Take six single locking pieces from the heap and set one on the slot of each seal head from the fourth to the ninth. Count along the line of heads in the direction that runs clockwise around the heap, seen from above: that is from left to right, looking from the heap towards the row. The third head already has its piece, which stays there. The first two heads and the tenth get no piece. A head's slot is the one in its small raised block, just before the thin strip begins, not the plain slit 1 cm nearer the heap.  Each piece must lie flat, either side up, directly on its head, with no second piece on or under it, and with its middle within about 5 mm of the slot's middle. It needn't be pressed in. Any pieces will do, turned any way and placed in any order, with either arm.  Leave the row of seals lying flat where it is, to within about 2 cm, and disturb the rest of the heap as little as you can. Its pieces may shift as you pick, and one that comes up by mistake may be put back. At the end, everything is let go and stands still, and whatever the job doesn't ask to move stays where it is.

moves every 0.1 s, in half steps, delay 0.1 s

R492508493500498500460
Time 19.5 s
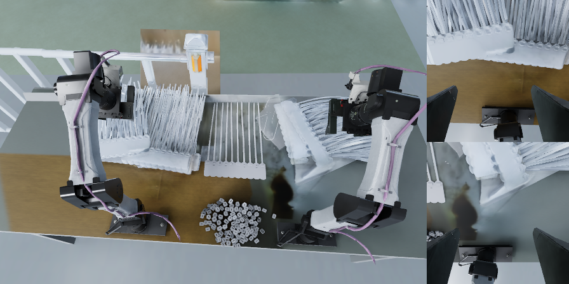C560 R600662358503589546600500494087 L422661370499587548600503497087

R485516487498496500460
R466534468498482500460
R447540452502470498479
R421560427502452496487
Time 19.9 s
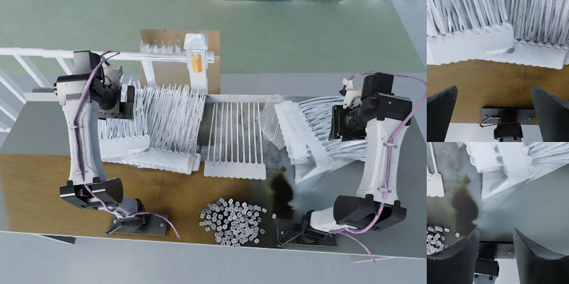C560 R596670353500592539600501499029 L422661370499587548600503497087

R405574418500440496500
R398588409496432496500
R400592413496430496500
R404596413496432496500
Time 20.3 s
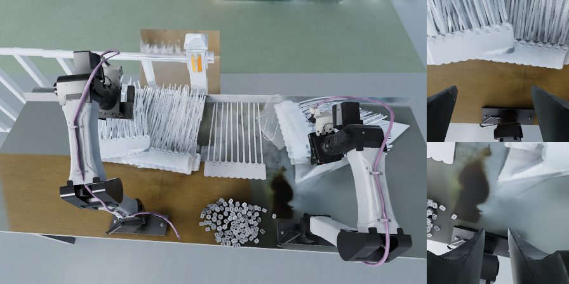C560 R579686337489594533595500533027 L422661370499587548600503497087

R407598416496434494500
R411604418496438494500
R415608420497444492500
R427612427497450492500
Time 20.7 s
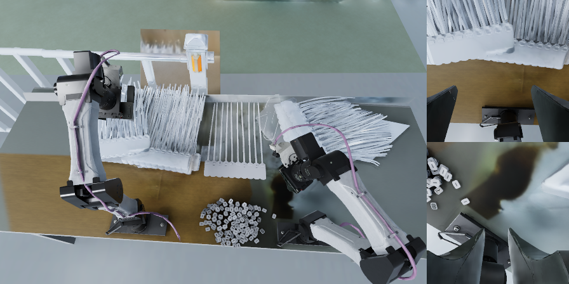C560 R560708320479596519568500573027 L422661370499587548600503497087

R434614434499454490500
R455602451499462492500
R470590464499468490500
R487564483500482494500
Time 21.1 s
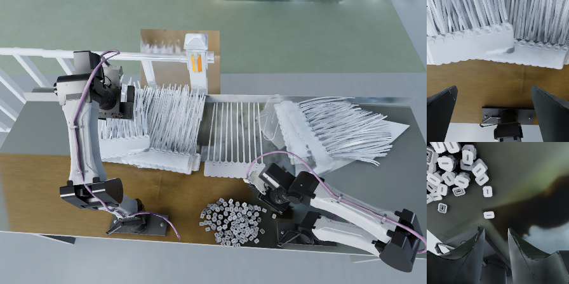C560 R553724312479597512550500586027 L422661370499587548600503497087

R494544494502490496500
R498520502
R496506504
R496500504
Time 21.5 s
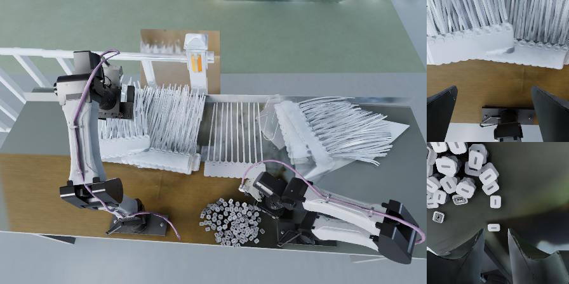C560 R553730310481598511547499588027 L422661370499587548600503497087

R494498506
R494498506
R494498506
R496498504
hold
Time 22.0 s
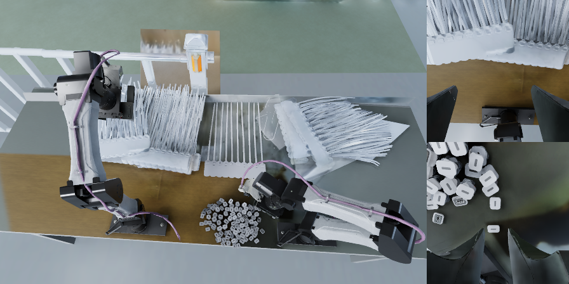C560 R552730310481597512547498588027 L422661370499587548600503497087

hold
hold
hold
R506514494493500491500
R513528489487500483500
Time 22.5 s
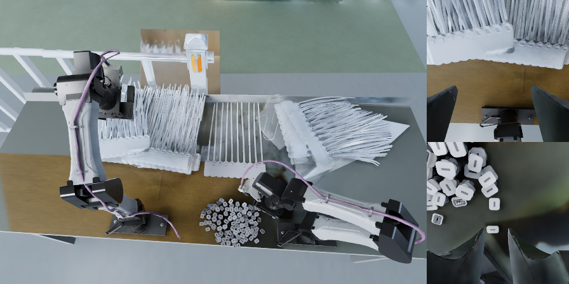C560 R552730311482598512546498589027 L422661370499587548600503497087

R519536481481500477500
R523536480480500475500
R519530481483500479500
R515522485487500485500
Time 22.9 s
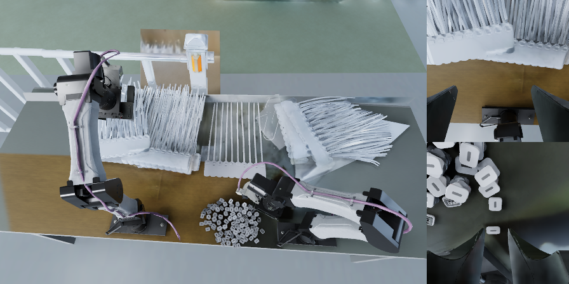C560 R556736308497600502546500589027 L422661370499587548600503497087

R507510490492500493500
R505508492494500496500
R505508492494500498500
R505508490494500498500
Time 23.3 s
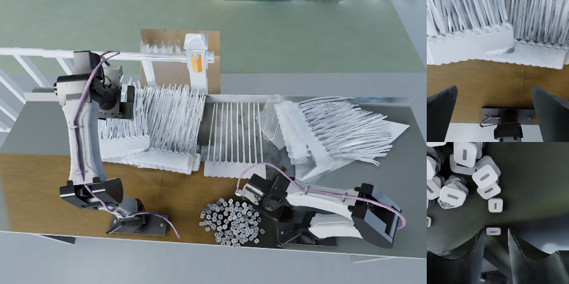C560 R556737308498600501546499589027 L422661370499587548600503497087

R505508490494500498500
R505506492494500498500
R507508492494500498500
R505508492494500498500
R507506492494500498500
R507506492494500498500
R505508492494500498500
R505508492494500498500
R507508492494500498500
R507506492494500498481
R507508492494500498481
R505508490494500498490
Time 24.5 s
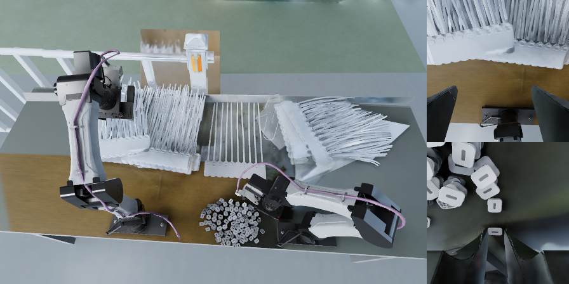C560 R556737308499600502546499589015 L422661370499587548600503497087

R505506490494500498494
R505506490494500498494
R505506490494500498494
R505508490494500498490
R505508490494500498490
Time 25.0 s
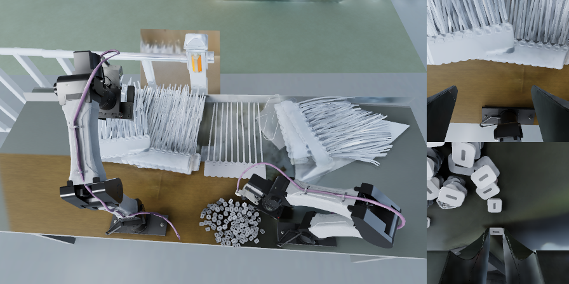C560 R556737308499600502546499589015 L422661370499587548600503497087

R505506490494500498490
R505506490494500498490
R496496496496500502490
R488486501498500504490
R488476501
R488466501
R481446511499502508490
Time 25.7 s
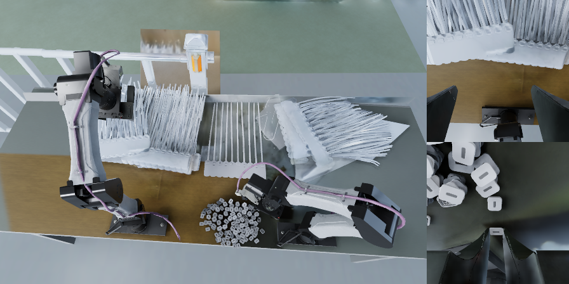C560 R557735308501600501546499589015 L422661370499588548600503497087

R477430520501502510490
R466428560503506512490
R464434596503508510490
R464458626502508506490
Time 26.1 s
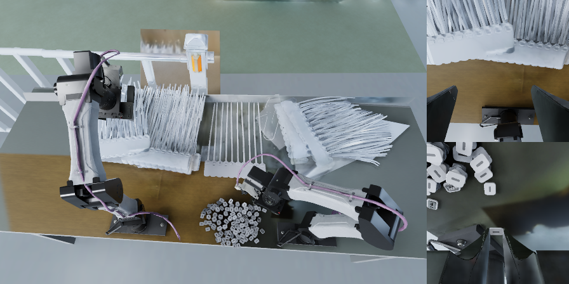C560 R553725315498600502551499586015 L422661370499588548600503497087

R469480638500506502490
R470494644500504500490
R468496650502504502490
R466498652504504504490
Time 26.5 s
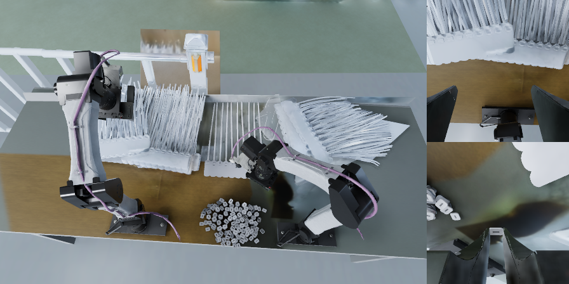C560 R548725337500600501557499582015 L422661370499588548600503497087

R466500650506504504490
R472514624504504504490
R479526599504504504490
R492528562
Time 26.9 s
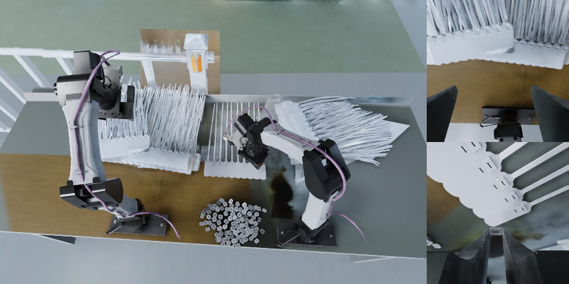C560 R542728358499600503561498579015 L422661370499588548600503497087

R497524540
R500510524
R501502520
R503498518
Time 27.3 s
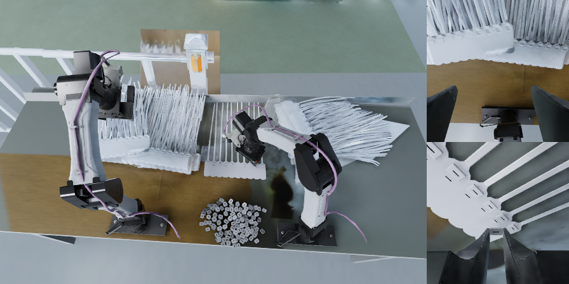C560 R542731360499600503561498579015 L422661370499588548600503497087

R503498518
R503498518
R501498514
R499498508
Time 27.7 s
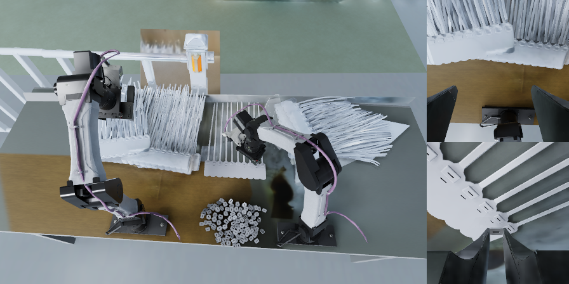C560 R542731362499600503561498579015 L422661370499588548600503497087

R498498504
hold
hold
hold
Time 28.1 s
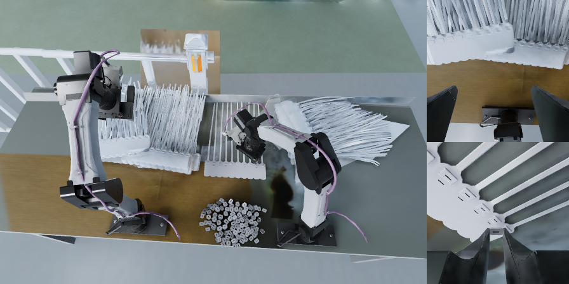C560 R542731363498600504561498579015 L422661370499588548600503497087

hold
R502510496496500498490
R506518494494500496490
R509524493492500493490
R509524491492500493490
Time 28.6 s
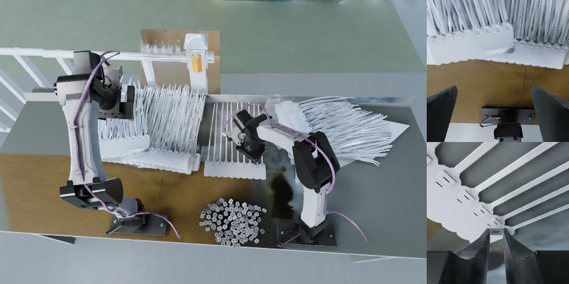C560 R543733362500600502561499579015 L422661370499588548600503497087

R507518492494500494490
R506514494496500496490
R504508496
R504504496
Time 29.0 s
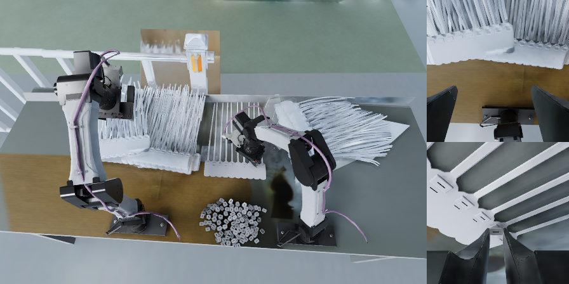C560 R543736362501600499561500579015 L422661370499588548600503497087

R504502498
R504502496
R504502498
R504502496
R504502498
R502502496
R502502496
R502502496
R502502496
R502502496
R502502496
R502502496498500498514
R502502496498500498509
R502502498498500500506
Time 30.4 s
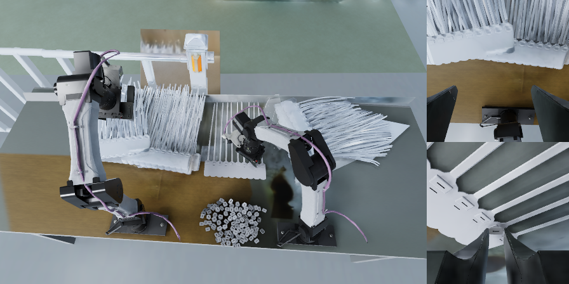C560 R543736362501600499561500579025 L422661370499588548600503497087

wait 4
R496488506504500502500
R491474515508500505500
R491464513508500505500
R489452515508500505500
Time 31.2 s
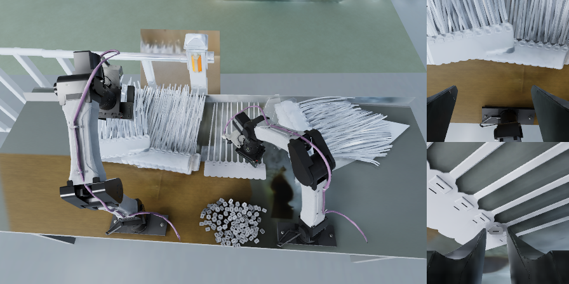C560 R543736361502600498561500579023 L422661370499588548600503497087

R487432509512498507500
R484418503515496511500
R485416455517492513500
R484422413519490517500
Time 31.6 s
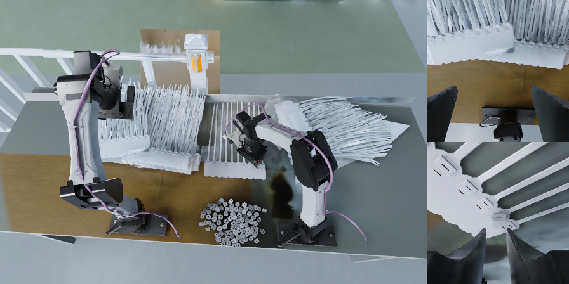C560 R545729359502600498561500579023 L422661370499588548600503497087

R489448365515488517500
R486474345513488519500
R488492343511492519500
R488500345509494519500
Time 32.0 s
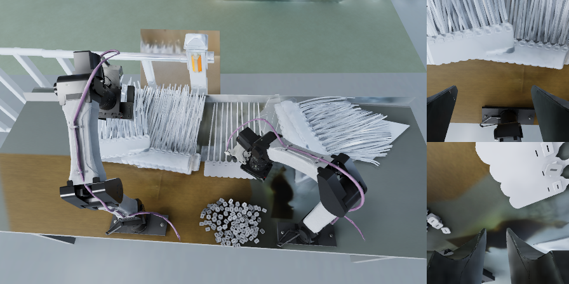C560 R546725334497600504551498586023 L422661370499588548600503497087

R486512377507498518500
R486522403505502516500
R488524443503506514500
R490522467501508510500
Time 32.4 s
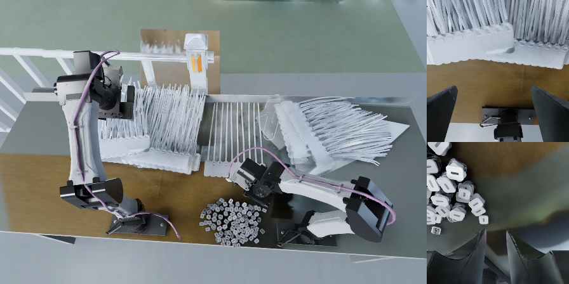C560 R546730316492599506547498588023 L422661370499588548600503497087

R487508487503508510500
R489498491503504508500
R488492495503504508500
R486492495503502508500
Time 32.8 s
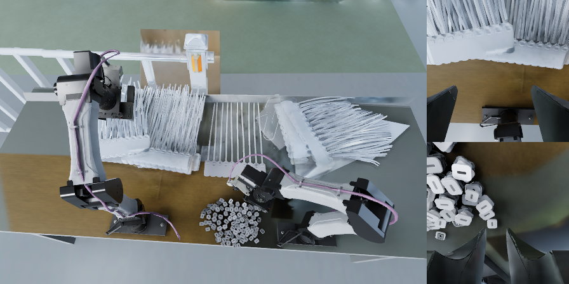C560 R546732315491599506549499587023 L422661370499588548600503497087

R486490495501502508500
R486490497501500508500
R488492497501502508500
R492494499
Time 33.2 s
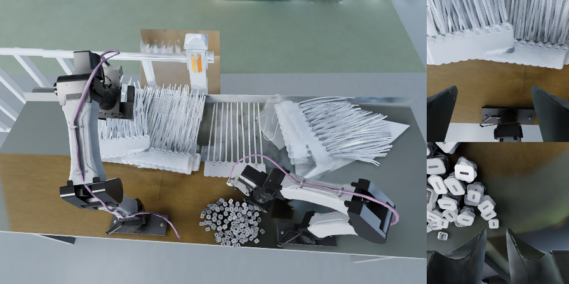C560 R545731315489599508550499587023 L422661370499588548600503497087

R496498498
hold
hold
hold
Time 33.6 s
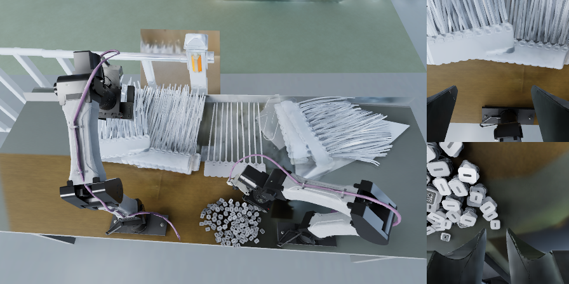C560 R545731315488599508550499586023 L422661370499588548600503497087

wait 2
R506512496497498492500
R511524493493496486500
R517534489487496479500
R521538487485498477500
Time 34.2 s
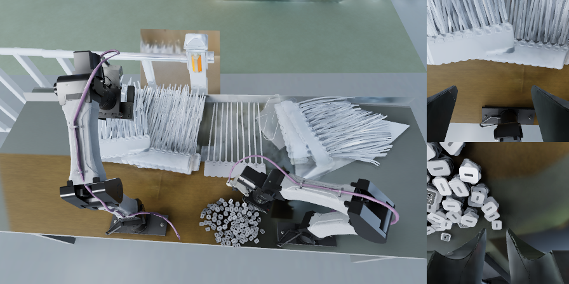C560 R546734313494600504550500587023 L422661370499588548600503497087

R519530491489498481500
R514522493491498485500
R510514497495498492500
R506508498496498494500
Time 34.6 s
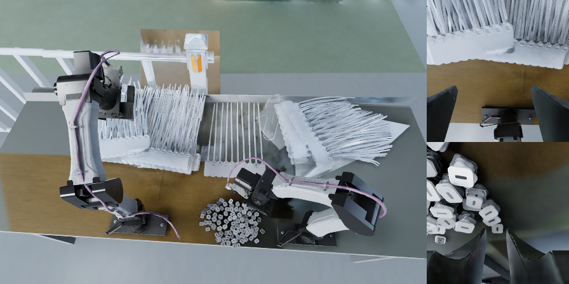C560 R547737312500600500550500587023 L422661370499588548600503497087

R506506500
R504506500
R504506500
R504506500
R504504500
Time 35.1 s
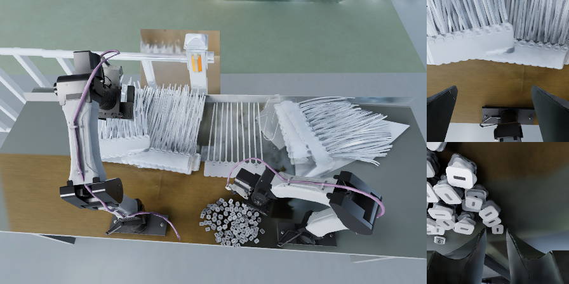C560 R548737312500600500550500587023 L422661370499588548600503497087

R504504500
R504504500
R504504500
R504504500
R504504500
R504504500
R504504500
R504504500498498496483
R504504500498498496483
R502504500498498498491
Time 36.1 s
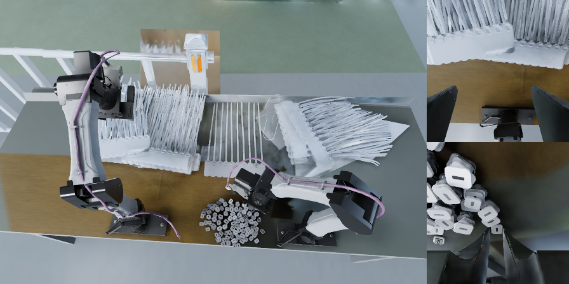C560 R548737312501600500549500587011 L422661370499588548600503497087

R502504498
R502504498
R502504498
R502504498
R502504498
R502504498
R502504498
R494494504500498502490
R483482509502498504490
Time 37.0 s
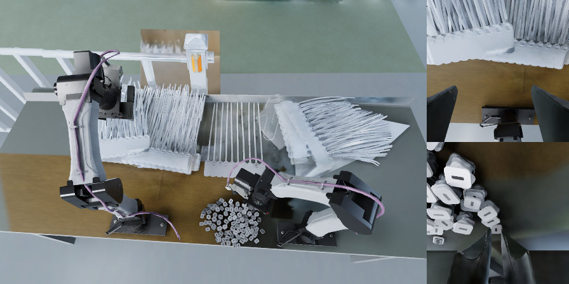C560 R548737312501600500549500587011 L422661370499588548600503497087

R483472509
R483462511502500506490
R480442523503500508490
R478424533505502508490
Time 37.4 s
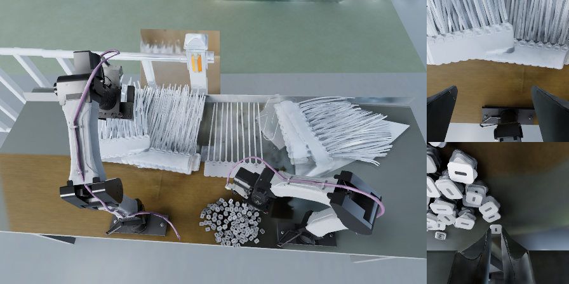C560 R548734312503600498549500587011 L422661370499588548600503497087

R467424582509506513490
R461434628509510513490
R465460660508510507490
R471484668504506500490
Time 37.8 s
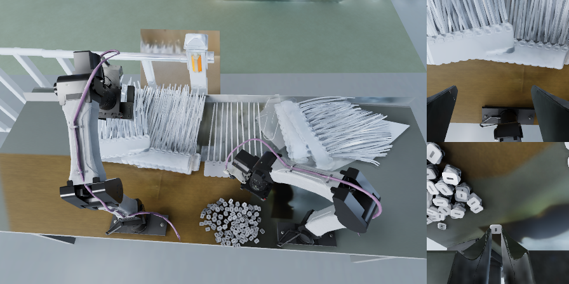C560 R542724328498600501556500583011 L422661370499588548600503497087

R477500667504504498490
R479506665504504500490
R483518637506504500490
R487530611506504500490
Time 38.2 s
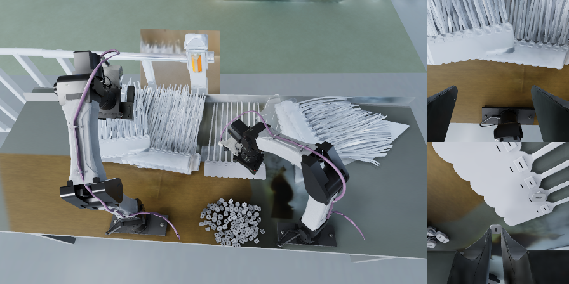C560 R538727354499600500560501580011 L422661370499588548600503497087

R494530568
R497526546
R502510530
R502500524
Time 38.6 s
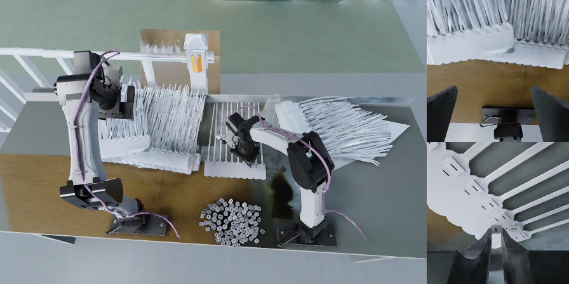C560 R536733360499600500560501580011 L422661370499588548600503497087

R505496520
R505496520
R505496520
R505496520
R503496518
R501496514
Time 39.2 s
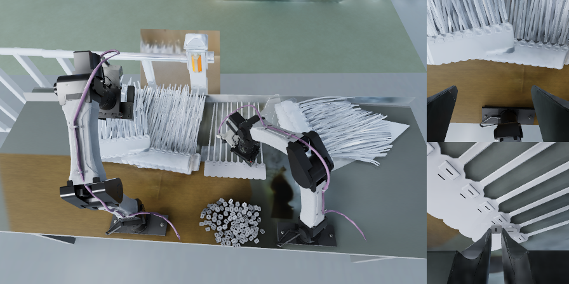C560 R537733361499600501561500580011 L422661370499588548600503497087

R499496508
R502498504
hold
hold
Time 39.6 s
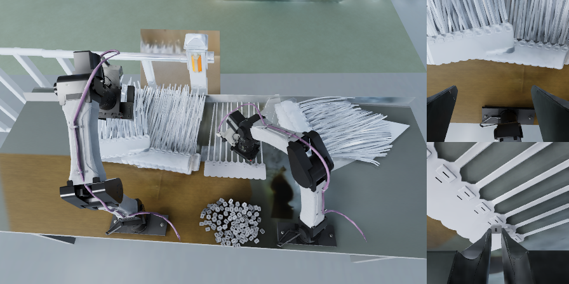C560 R537732362499600502560500580011 L422661370499588548600503497087

hold
R502506498498500498490
R504512496496500496490
R506518494494500496490
R507518492494500496490
R504514494
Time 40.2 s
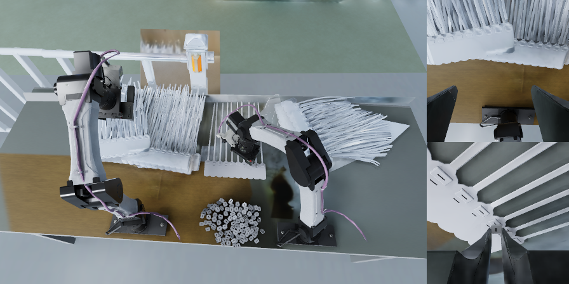C560 R537735362501600500560500580011 L422661370499588548600503497087

R504510494496500498490
R504506494
R502504496
R502504496
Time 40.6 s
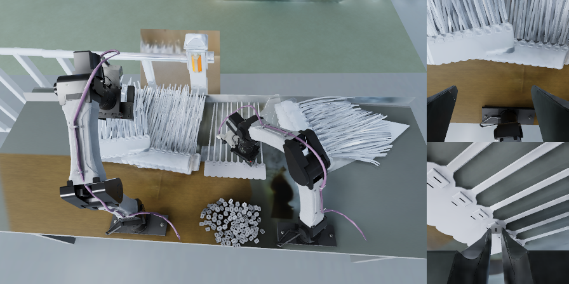C560 R538736361501600499560500580011 L422661370499588548600503497087

R502504496
R502502496
R502502496
R502502496
R502502496
R502502496
R502502496
R502502496
R500502496
R500502496
R500502496500500498516
R502502496500500498516
R502502496500500498514
R502502496
hold
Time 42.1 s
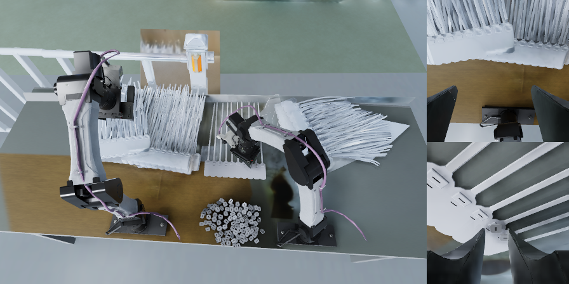C560 R538736361502600498560500580026 L422661370499588548600503497087

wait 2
R494486506504500502500
R487472515506500506500
R487462515506502506500
R485452515508500507500
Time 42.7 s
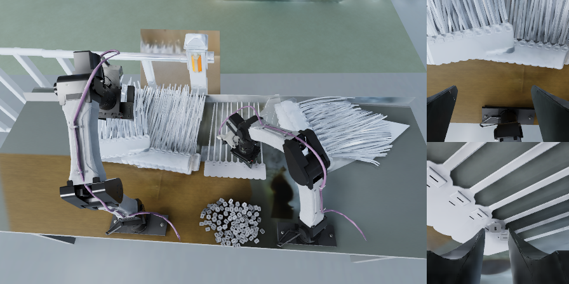C560 R539736361503600498560500580026 L422661370499588548600503497087

R484434505507502509500
R482418495509506511500
R479416451509512515500
R472420410511516519500
